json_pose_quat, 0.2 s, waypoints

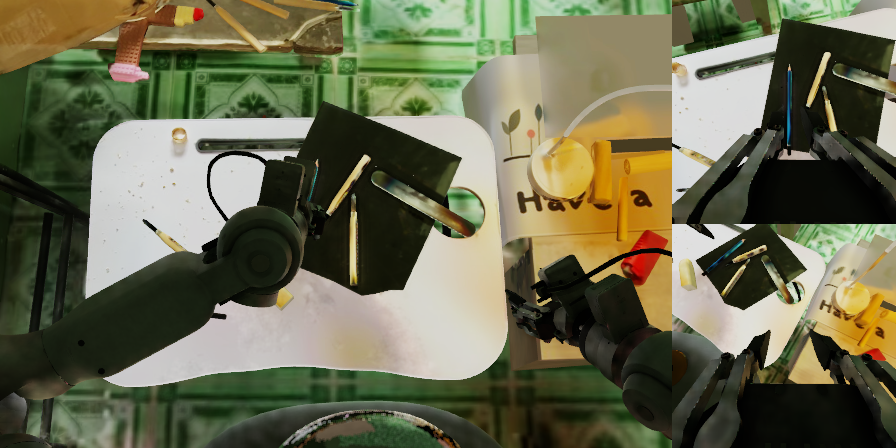R 314 -243 136, 50 27 -82, 46 -89 0, 53. L 454 52 68, 42 -12 -90, -28 -96 0, 22. Camera 119 16 1220, 25 -1 -97, -4 -100 0
{"right": {"position": [0.314, -0.243, 0.136], "rotation": [0.073, -0.927, -0.227, -0.288], "gripper": 0.053}, "left": {"position": [0.454, 0.052, 0.068], "rotation": [0.033, 0.964, -0.135, 0.224], "gripper": 0.022}}

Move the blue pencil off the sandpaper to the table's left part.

{"right": {"position": [0.316, -0.306, 0.140], "rotation": [0.057, -0.937, -0.180, -0.295], "gripper": 0.063}, "left": {"position": [0.454, 0.053, 0.067], "rotation": [0.032, 0.964, -0.136, 0.224], "gripper": 0.021}}
